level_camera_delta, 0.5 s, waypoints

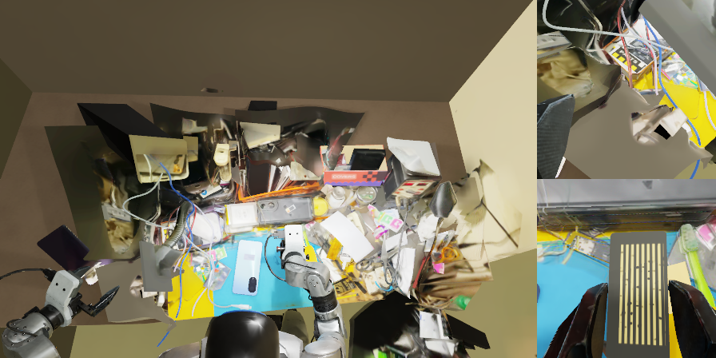R 85 998 244, -3 76 65, 100 0 4, 34. L -363 798 105, 43 59 69, 86 -3 -51, 82. Camera 1055, 2 91 41, 100 -2 0

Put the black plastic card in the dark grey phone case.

R543487578501494503495
